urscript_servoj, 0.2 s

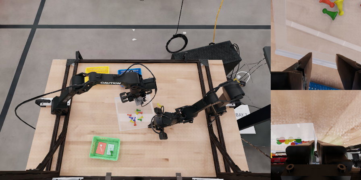R joints 16 102 31 31 5 8, -96 -74 32, -12 77 -63, -99 -13 2, 2. L joints 9 131 110 -65 0 80, 69 3 70, 1 -8 -100, -32 94 -8, 29. Camera -315 5 1036, 41 1 -91, 1 -100 -1
servoj([0.2876, 1.7793, 0.5479, 0.5402, 0.0926, 0.1355]) # right
rq_move(247) # right
servoj([0.1530, 2.2824, 1.9241, -1.1328, -0.0064, 1.3911]) # left
rq_move(164) # left

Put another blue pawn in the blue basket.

rq_move(255) # right
servoj([-0.0029, 2.3024, 1.9211, -1.1614, -0.0115, 1.5924]) # left
rq_move(163) # left
